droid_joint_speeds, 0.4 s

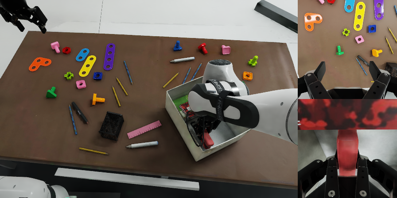R joints 15 -7 9 -143 11 115 -7, 303 -227 38, -39 -1 -92, 39 -90 -16, 31. L joints -1 -1 4 -92 -1 93 9, 558 464 340, 3 -1 -100, -7 -100 1, 87. Camera -8 -38 847, 51 6 -86, 9 -100 -2

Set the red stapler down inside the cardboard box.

[0.00, 0.01, 0.00, -0.01, 0.00, 0.02, 0.00, 0.99, 0.00, 0.00, 0.00, 0.00, 0.00, 0.00, 0.00, 0.00]
